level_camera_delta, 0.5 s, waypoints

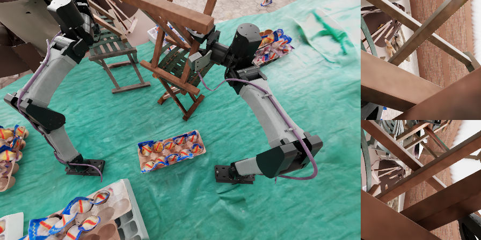R 32 324 440, -82 0 57, -6 -99 -8, 72. L -398 311 628, -27 1 96, 13 -99 4, 69. Camera 788, -2 92 38, 100 2 0

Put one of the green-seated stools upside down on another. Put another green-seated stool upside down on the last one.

R497524506508499502459 L507521500509501498462
